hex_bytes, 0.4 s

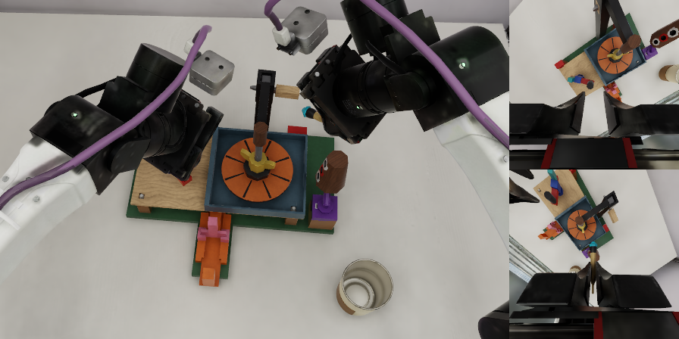R 125 580 358, -37 84 40, 62 -10 78, 9. L -71 653 354, 33 78 53, 82 3 -56, 39. Camera 863, 4 90 44, 100 -4 0

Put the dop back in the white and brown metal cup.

7F28767697EA852A6BFFFA379027A38349BA9CD915
